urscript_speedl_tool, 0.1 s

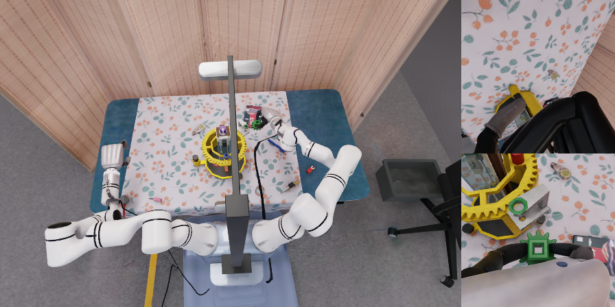R 112 1046 732, -65 76 2, 2 -1 100, 24, tips -8 98 119, -22 118 148, -26 82 95, -39 82 75, -57 86 66. L -459 986 538, 41 75 52, -16 -50 85, 30, tips 16 93 116, 38 126 140, 39 81 90, 54 82 79, 65 87 60. Camera 1245, -1 88 48, 100 2 0

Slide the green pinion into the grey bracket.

speedl(in_tool([0.016, 0.007, 0.018, 0.00, 0.00, 0.00]), a=5) # right
rq_move(219) # right
set_thumb([0.000, 0.000, 0.000]) # right
set_index([0.000, 0.000, 0.000]) # right
set_middle([0.000, 0.000, 0.000]) # right
set_ring([0.000, 0.000, 0.000]) # right
set_little([0.000, 0.000, 0.000]) # right
speedl(in_tool([0.000, 0.000, 0.000, 0.00, 0.00, 0.00]), a=5) # left
rq_move(164) # left
set_thumb([0.000, 0.000, 0.000]) # left
set_index([0.000, 0.000, 0.000]) # left
set_middle([0.000, 0.000, 0.000]) # left
set_ring([0.000, 0.000, 0.000]) # left
set_little([0.000, 0.000, 0.000]) # left
